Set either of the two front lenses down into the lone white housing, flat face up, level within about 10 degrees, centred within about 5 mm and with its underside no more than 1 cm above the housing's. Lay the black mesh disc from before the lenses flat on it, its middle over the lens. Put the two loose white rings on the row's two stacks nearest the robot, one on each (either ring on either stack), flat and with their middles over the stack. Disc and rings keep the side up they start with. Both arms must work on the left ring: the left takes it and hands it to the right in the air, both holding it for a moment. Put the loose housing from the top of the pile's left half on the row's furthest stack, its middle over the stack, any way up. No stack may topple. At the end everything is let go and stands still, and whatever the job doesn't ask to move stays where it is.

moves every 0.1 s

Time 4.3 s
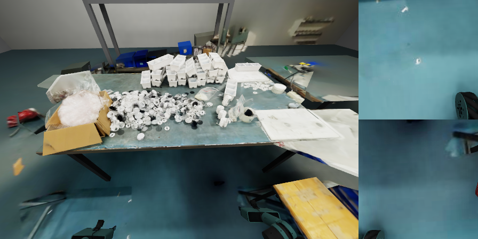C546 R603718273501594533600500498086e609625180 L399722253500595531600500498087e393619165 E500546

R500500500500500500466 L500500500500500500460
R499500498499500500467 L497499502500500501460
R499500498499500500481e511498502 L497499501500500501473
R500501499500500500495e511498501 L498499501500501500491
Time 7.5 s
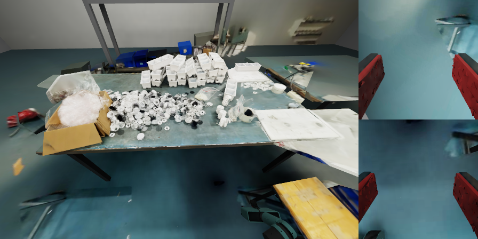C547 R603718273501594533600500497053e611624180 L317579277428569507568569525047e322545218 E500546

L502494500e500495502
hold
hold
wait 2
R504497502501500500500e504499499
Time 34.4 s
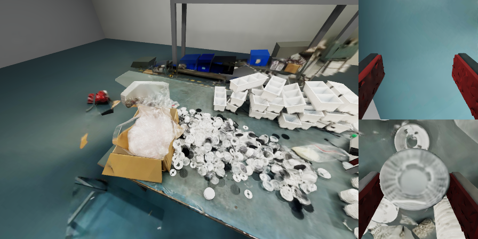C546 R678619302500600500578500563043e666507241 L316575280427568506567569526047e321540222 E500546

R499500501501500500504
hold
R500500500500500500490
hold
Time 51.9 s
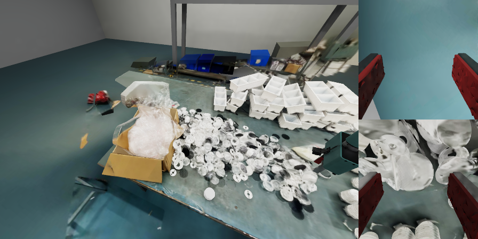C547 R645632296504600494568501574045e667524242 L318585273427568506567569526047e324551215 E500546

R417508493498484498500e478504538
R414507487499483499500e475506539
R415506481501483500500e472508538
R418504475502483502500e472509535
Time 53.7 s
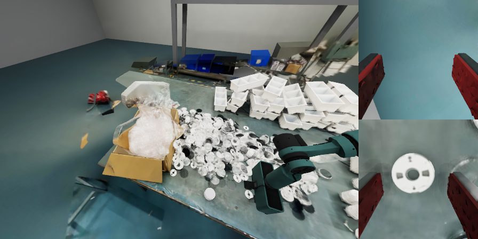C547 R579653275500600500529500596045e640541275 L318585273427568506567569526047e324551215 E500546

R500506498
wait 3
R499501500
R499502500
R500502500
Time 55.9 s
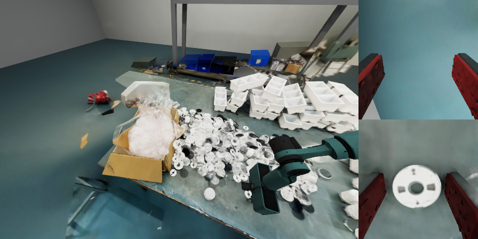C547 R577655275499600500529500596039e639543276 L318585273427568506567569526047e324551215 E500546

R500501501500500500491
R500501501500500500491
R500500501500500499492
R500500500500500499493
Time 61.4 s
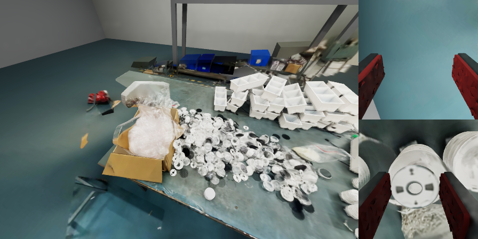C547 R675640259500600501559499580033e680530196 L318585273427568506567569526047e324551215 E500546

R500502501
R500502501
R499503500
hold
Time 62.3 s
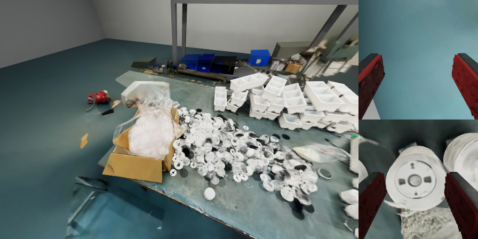C547 R675641259500600500559500580042e680530197 L318585273427568506567569526047e324551215 E500546

hold
hold
hold
hold
R497491503e500500499
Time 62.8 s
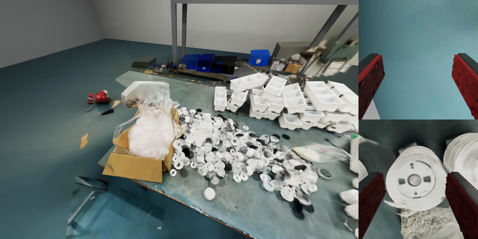C547 R675640259500600500560500580042e680530196 L318585273427568506567569526047e324551215 E500546

R490472506e500500493
R486459507e500501488
R490466506e500502490
R496485502e500501495
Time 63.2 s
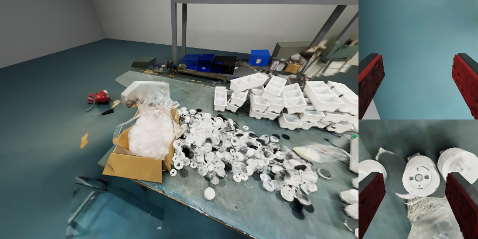C547 R670627262500600500559500580042e680530193 L318585273427568506567569526047e324551215 E500546

R499497500
hold
hold
hold
R500500502e500499502
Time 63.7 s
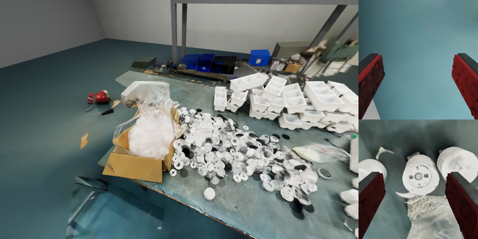C547 R671627262500600500560500580042e680530194 L318585273427568506567569526047e324551215 E500546

R500499509500499499500e500497509
R499497517500497498500e500495518
R497495527501495497500e499493527
R494494535501494497500e498491535
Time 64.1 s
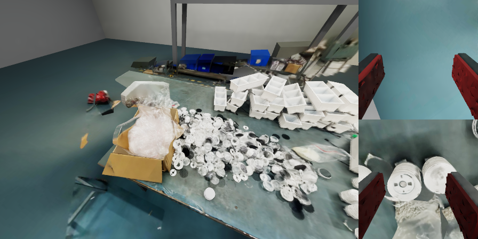C547 R670625270504600501555497583042e680528202 L318585273427568506567569526047e324551215 E500546

R490493542501493497500e495490543
R485492550502492496500e490488550
R478491556502491495500e486488555
R469492560502490496500e481490559
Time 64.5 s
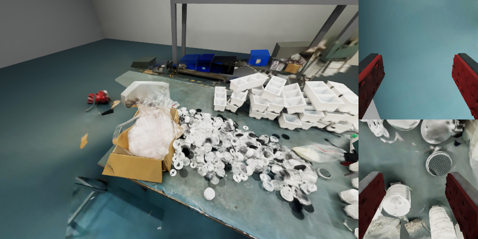C547 R662622292509599504544492589042e675523224 L318585273427568506567569526046e324551215 E500546

R459493563503489497500e474491561
R449494564504488497500e468492562
R439495563504487498500e461494561
R429496560504487499500e454497560
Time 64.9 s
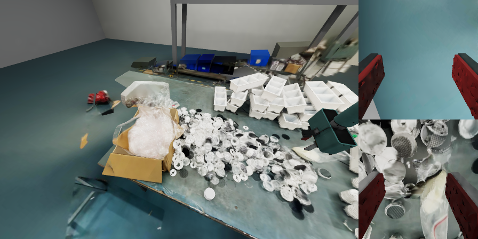C547 R639619320512599512527485595042e660520250 L318585273427568506567569526046e324551215 E500546

R419498555504487499500e449499556
R410499549504487500500e443502552
R402501540504486502500e440503545
R398502531503486503500e438505538
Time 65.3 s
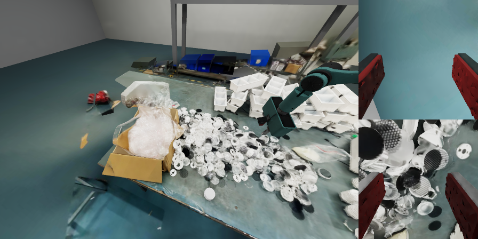C547 R599619339507598520508480598042e636521271 L318585273427568506567569526046e324551215 E500546

R396502521503487503500e437507532
R396502512503488504500e438507525
R400502504502488505500e440507518
R405502497502489505500e443508512
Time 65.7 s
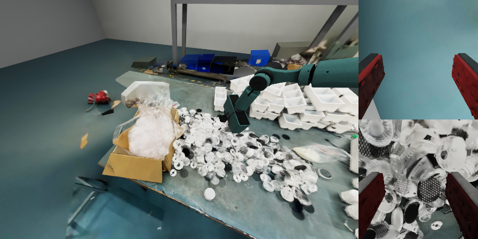C547 R556620344497597524492476597042e610523281 L318585273427568506567569526046e324551215 E500546

R413501490502491504500e448508507
R422500486501492504500e454507504
R434500485500492504500e462506501
R448500486500494504500e470504499
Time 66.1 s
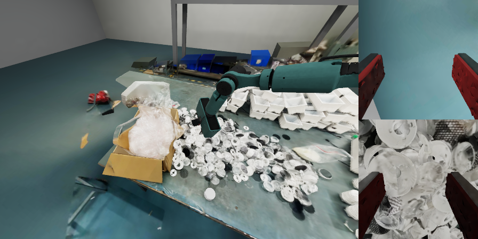C547 R524620338488596524482474595042e592526282 L318585273427568506567569526046e324551215 E500546

R463500489500496503500e479503498
R479500493e488502499
R492500497e495501500
hold
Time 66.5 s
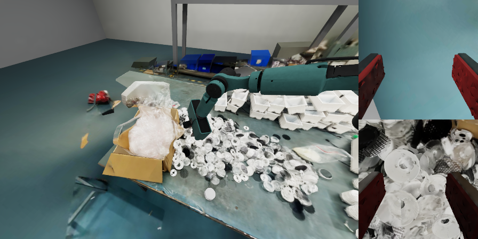C547 R516620336485596524480473594042e586527282 L318585273427568506567569526046e324551215 E500546

hold
hold
hold
R500500500500499500518
R500499500500499500518
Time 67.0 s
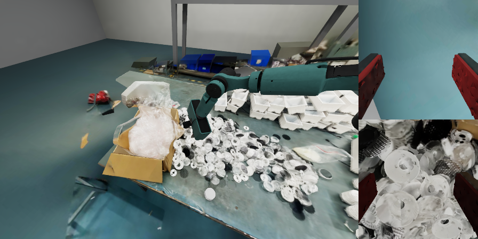C547 R516620336485596524480473594057e586527282 L318585273427568506567569526046e324551215 E500546

R500500500500500500506
hold
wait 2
R501516500497505503500e503511504
R503548500491515509500e509534510
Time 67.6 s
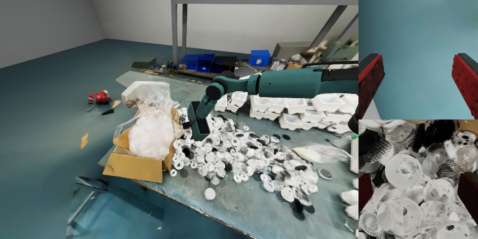C547 R516625336482596521487476596060e587530283 L318585273427568506567569526046e324551215 E500546

R505554499490516510500e511539510
R505529498495508504500e506520505
R501505500
hold
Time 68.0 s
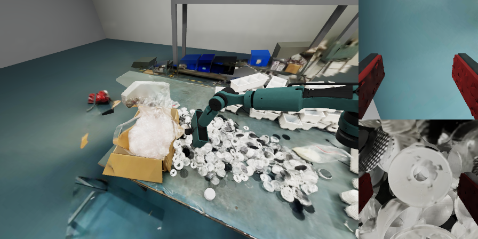C547 R517636335479596516499483599060e589539285 L318585273427568506567569526046e324551215 E500546

hold
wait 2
R500502501e500503500
R499507503e497507501
R498508504e496507501
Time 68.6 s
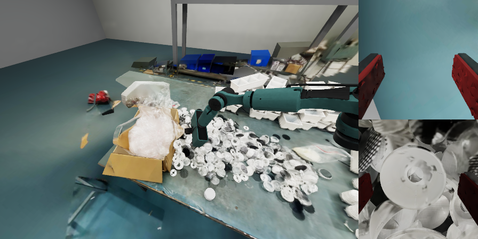C547 R517637337479596517500482598060e589540285 L318585273427568506567569526046e324551215 E500546

R498504502e498504500
hold
hold
hold
hold
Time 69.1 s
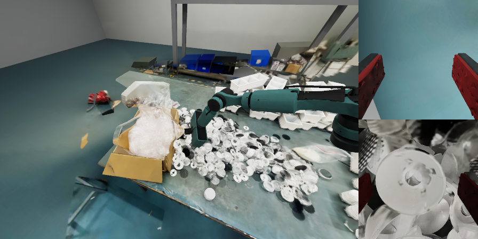C547 R517638337479596517500482598060e588541285 L318585273427568506567569526046e324551215 E500546

R500500500500500500478
R500500499500499500478
R500500499500499500491
R500500501500500500492
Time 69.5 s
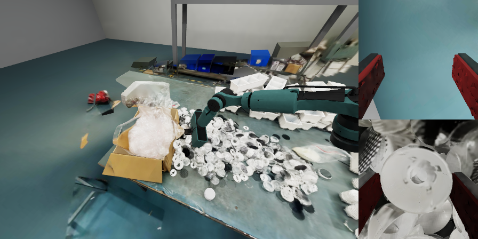C547 R517638336479596516499483599046e588541285 L318585273427568506567569526046e324551215 E500546

R500500501500500500492
R500500500500500500492
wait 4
R499485499e502490499
R498458496e505473496
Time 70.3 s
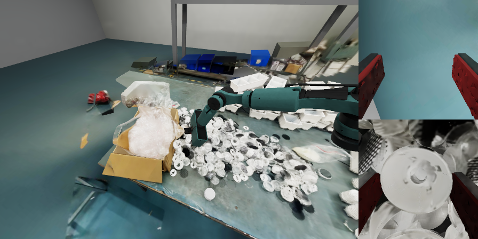C547 R516634336479596517499483598046e588539285 L318585273427568506567569526046e324551215 E500546

R497453496e505470495
R499476499e502485497
R500495499
hold
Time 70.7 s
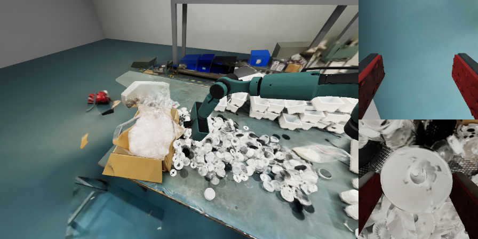C547 R516624336479596517499482598046e589532284 L318585273427568506567569526046e324551215 E500546

hold
hold
R505500502e502500500
R518500507500503499490e509498500
R536499513501506497490e518495500
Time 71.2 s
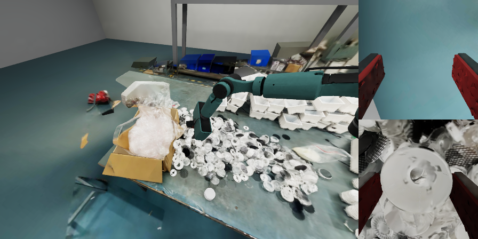C547 R521624337480596517501482598046e593532284 L318585273427568506567569526046e324551215 E500546

R554497518501507495490e527492499
R571495521501509494490e536490497
R585493521501512494490e544488494
R597491516500514494490e550486490
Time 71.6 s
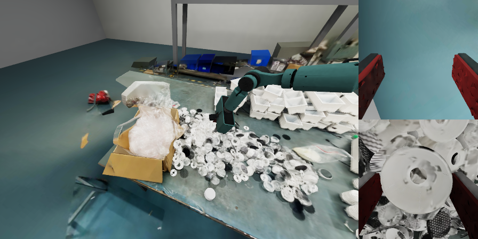C547 R553622346492597521515481597046e609527282 L318585273427568506567569526046e324551215 E500546

R608489510500516494490e555484484
R615488502500518494490e559484478
R618487491499519495490e561486471
R619488479498520496490e561487464
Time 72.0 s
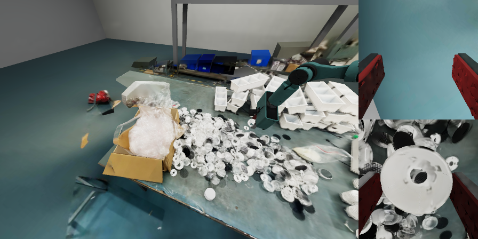C547 R603617345506598520539479590046e635521271 L318585273427568506567569526046e324551215 E500546

R616489468498520496490e560489457
R610492456497520498490e557492451
R601495446497521500490e553495445
R590499438497521501490e549499441
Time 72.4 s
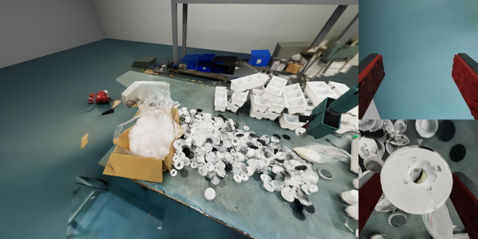C547 R649614325513598513564482574046e658518250 L318585273427568506567569526046e324551215 E500546

R577504433497519502490e543503439
R564508431497518504490e536507439
R550510431497517505490e530510440
R538513434497516505490e523513444
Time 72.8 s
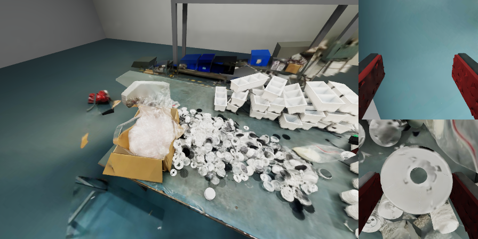C547 R676617296510599505583489555046e674521224 L318585273427568506567569526046e324551215 E500546

R527514440497514506490e518514448
R518514446498512506490e513514454
R511514455498510505490e509513460
R506511465499508505490e505512469
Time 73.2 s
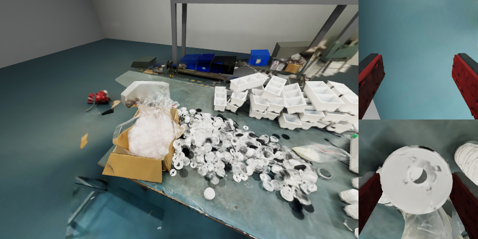C547 R683623275503600500591497541046e679526206 L318585273427568506567569526046e324551215 E500546

R503509474499505504490e503508477
R501505485499503502490e501504488
R500502495e500502496
hold
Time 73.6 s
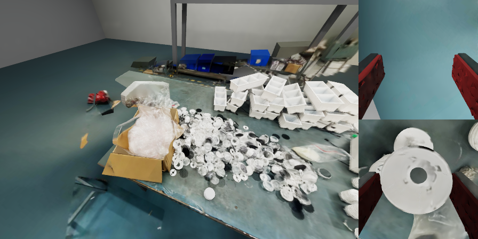C547 R684625269500600499593500537046e680528200 L318585273427568506567569526046e324551215 E500546

hold
hold
hold
R498511502e500499506
R495532505e499498518
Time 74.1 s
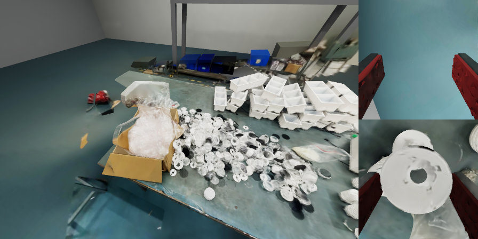C547 R683629270500600500593500537046e680528202 L318585273427568506567569526046e324551215 E500546

R495536504e499499521
R498517500e499500510
R500503499
hold
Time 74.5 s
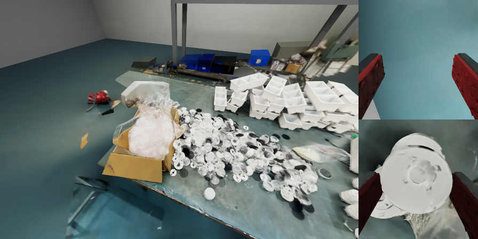C547 R682636270500600499593501537046e680528207 L318585273427568506567569526046e324551215 E500546

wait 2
R499505501e500500503
R499512503e499500510
R499513503e499500511
R499507502e500500506
